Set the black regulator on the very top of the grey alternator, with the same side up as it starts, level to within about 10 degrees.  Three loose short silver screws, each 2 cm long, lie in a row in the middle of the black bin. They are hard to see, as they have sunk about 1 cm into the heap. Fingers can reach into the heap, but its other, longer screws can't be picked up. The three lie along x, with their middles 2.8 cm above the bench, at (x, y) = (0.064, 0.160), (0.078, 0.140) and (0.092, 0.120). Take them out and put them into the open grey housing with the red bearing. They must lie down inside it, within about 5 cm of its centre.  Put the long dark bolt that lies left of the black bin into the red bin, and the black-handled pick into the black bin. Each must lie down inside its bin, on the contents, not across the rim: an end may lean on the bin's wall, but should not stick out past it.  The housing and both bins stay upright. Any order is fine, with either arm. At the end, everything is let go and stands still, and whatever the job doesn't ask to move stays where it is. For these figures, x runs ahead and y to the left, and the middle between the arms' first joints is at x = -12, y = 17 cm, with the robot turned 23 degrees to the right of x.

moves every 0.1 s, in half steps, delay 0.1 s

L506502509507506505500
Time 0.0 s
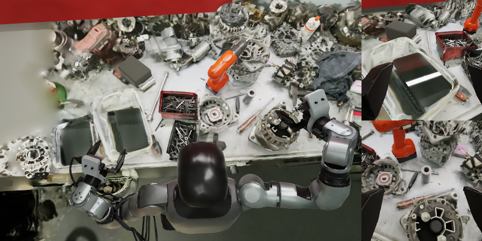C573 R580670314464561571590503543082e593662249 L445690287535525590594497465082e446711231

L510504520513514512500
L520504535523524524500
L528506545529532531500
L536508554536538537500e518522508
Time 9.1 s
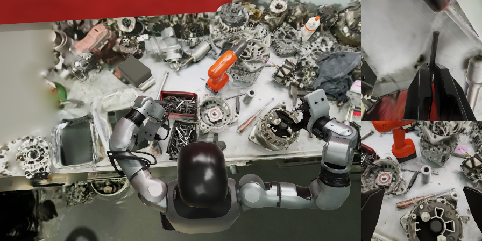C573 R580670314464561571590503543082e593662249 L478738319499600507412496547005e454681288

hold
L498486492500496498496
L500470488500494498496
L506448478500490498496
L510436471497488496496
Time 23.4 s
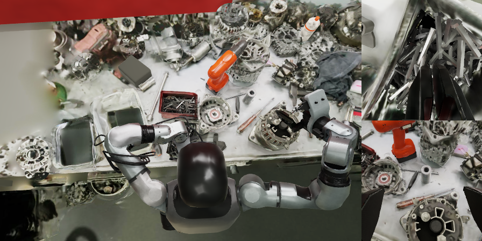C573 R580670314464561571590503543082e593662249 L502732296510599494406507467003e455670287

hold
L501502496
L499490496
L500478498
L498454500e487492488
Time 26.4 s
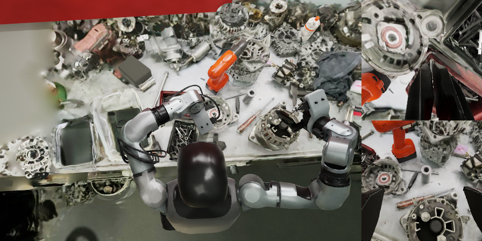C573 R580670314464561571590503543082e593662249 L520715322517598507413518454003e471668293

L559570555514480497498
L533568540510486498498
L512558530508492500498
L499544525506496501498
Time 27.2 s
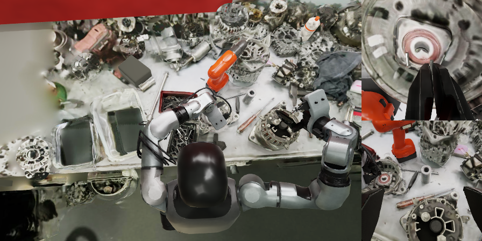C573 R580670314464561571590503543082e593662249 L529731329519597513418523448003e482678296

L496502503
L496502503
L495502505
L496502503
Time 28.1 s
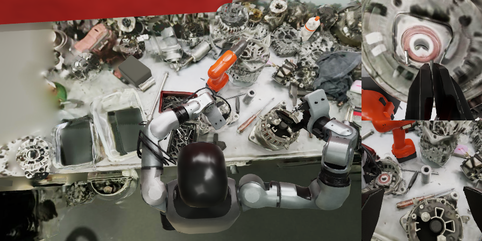C573 R580670314464561571590503543082e593662249 L528732330518597514417523448003e482678296

L500500500500498500510
L500500500500498500505
hold
hold
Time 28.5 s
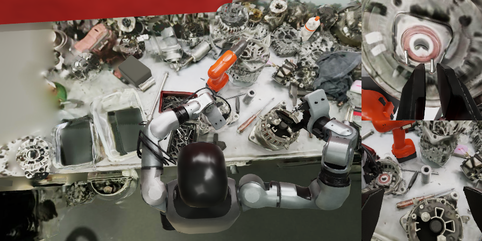C573 R580670314464561571590503543082e593662249 L528732330518597514418523448012e482677296

hold
L498482498
L495464495
L481434486498504500507
L473416477496506501507
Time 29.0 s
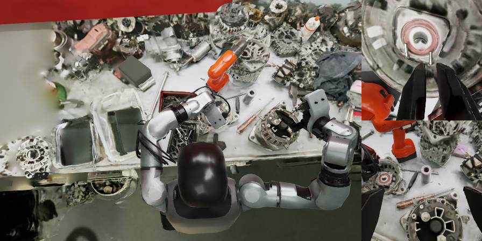C573 R580670314464561571590503543082e593662249 L526726330517597515418522448014e479674296

L451420463492510502500
L437432452488514502500
L429454423484520503500
L434470399483526506500
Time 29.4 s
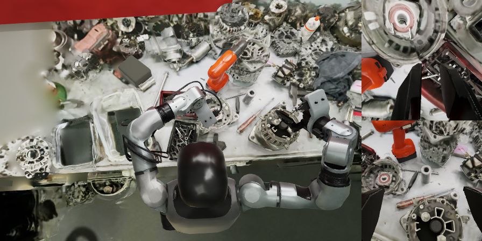C573 R580670314464561571590503543082e593662249 L513713325515598511416519450018e467667292

L442488379483528506500
L450498369483526506500
L455508374485524505500
L459516382485522505500
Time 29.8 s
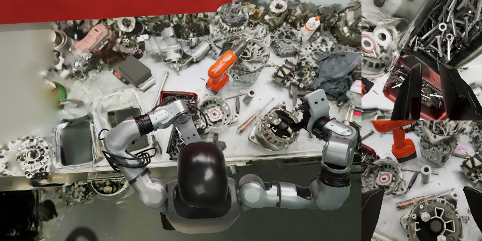C573 R580670314464561571590503543082e593662249 L502712304512599500409511461018e454664285

L473540410489516504500
L486560433491512504500
L496576462495506503500
L501580484
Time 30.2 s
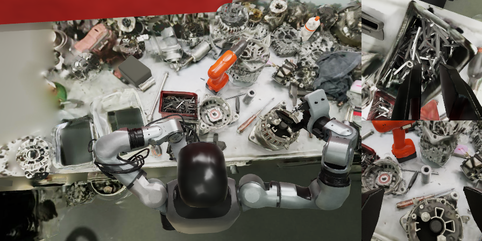C573 R580670314464561571590503543082e593662249 L498720291511599493406508467018e449666281

L503566493
L504550497
L502538498
L502534498
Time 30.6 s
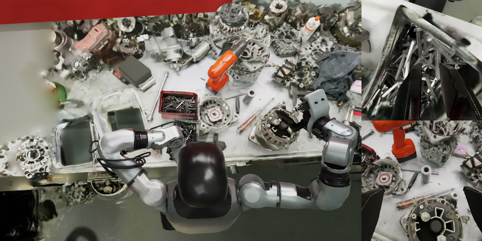C573 R580670314464561571590503543082e593662249 L499730291511599494406508467018e450669283

L502522498
L500510498
L500504498498502500481
L500504498498502500481
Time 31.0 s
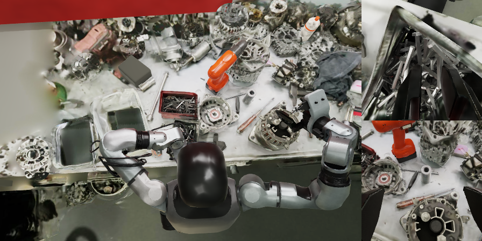C573 R580670314464561571590503543082e593662249 L499732291511599494406508467006e451671284

L499504496498500500494
L499504496
L499504496
L499504496
L498492498
L498478498
L496454501
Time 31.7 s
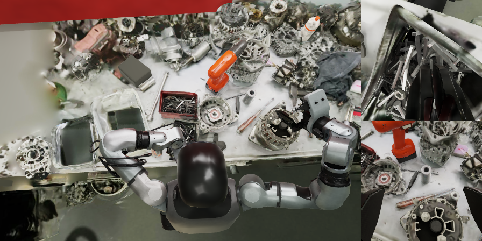C573 R580670314464561571590503543082e593662249 L499731291510599494406508466003e450670284

L498436500e488484482
L498434498e488484482
L498436500
L500450500
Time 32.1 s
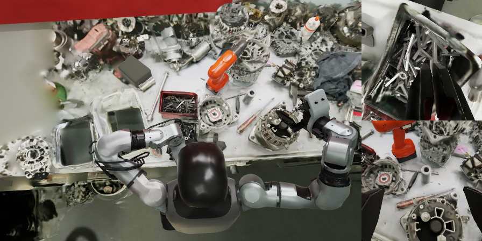C573 R580670314464561571590503543082e593662249 L497721291510599494406507467003e448668281

L500464500
L502480500
L502488500
L502494500
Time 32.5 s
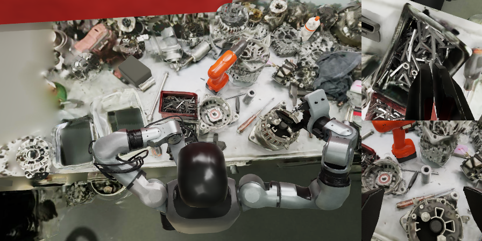C573 R580670314464561571590503543082e593662249 L497717291510599493406507467003e448666280

L502494500
L502494500
L502494500
L502496500
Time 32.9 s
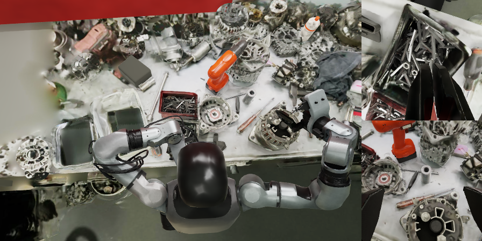C573 R580670314464561571590503543082e593662249 L497717291510599493406507467003e448666280

hold
hold
hold
L507488515
L512474528502500500498
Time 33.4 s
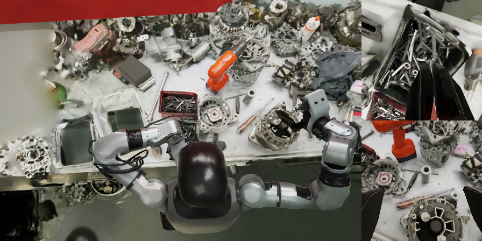C573 R580670314464561571590503543082e593662249 L498716292510599493406508466003e449665281

L528472557506494499498
L539476580507490496498
L550486604511484494498
L552488622517478492498
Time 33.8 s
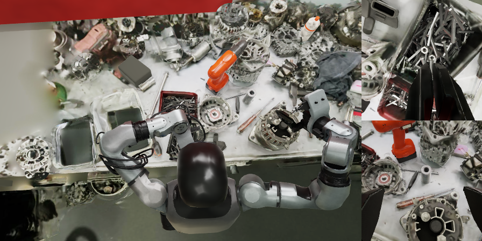C573 R580670314464561571590503543082e593662249 L504712303512599496408510463003e456665286

L561500618519476492498
L570508608519476492498
L574524570517478494498
L574536542515478495498
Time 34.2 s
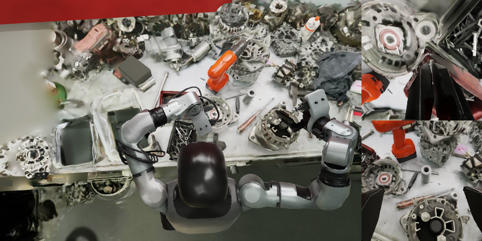C573 R580670314464561571590503543082e593662249 L518714320517598506413518455003e469668293

L564554521514482497498
L557566517512486498498
L532564518508490498498
L514554519506494501498
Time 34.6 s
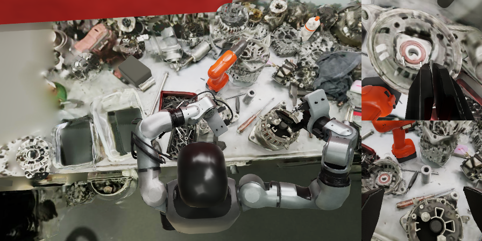C573 R580670314464561571590503543082e593662249 L529725321518598511417521449003e478673296

L504540520506496501498
L505534515506500501498
L502518512
L500508508
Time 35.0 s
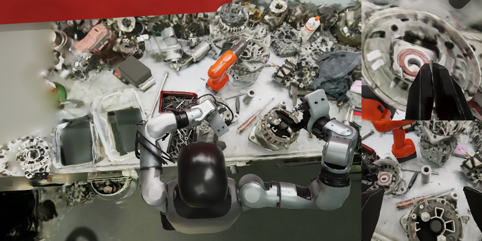C573 R580670314464561571590503543082e593662249 L530732323518598513418522447003e480677296

L499500504
hold
hold
R494514511495502497460 L500500502502502502514
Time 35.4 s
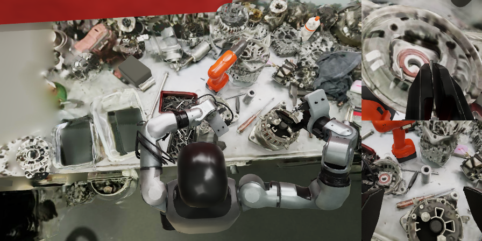C573 R580670314464561571590503543082e593661250 L530732323518597513418522447003e481677296

R490526522491502494460 L500500502502500502510
R478552539480504490465 L500500502502500502506
R472570553475506487484
R464592561467508487494 L497480496
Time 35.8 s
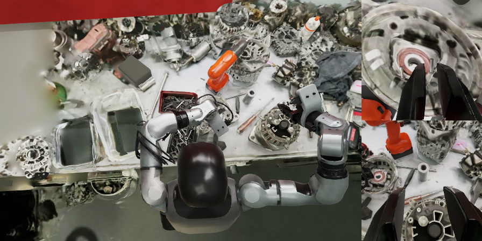C573 R578677321471570565591500541034e592660256 L530732324518597514418522448012e480676296

R460604562463510489500 L495460495
R453608557464512495500 L478430492498502498532
R453608551465514499500 L465410491494502499532
R452606543466516503500 L436408497490508500519
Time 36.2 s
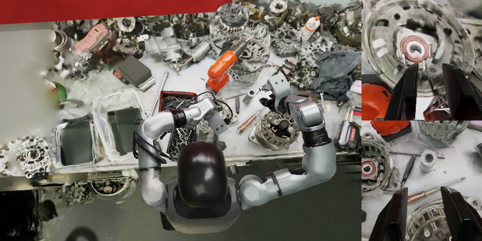C573 R569698331480586547593502536033e587658272 L525721325516597516418522447041e476672295

R451606539466518505500 L418418501488514502500
R463596526473518508500 L395436495491516506500
R475584517479520508500 L385448485494518509500
R493562504489518508500 L379466466499518513500
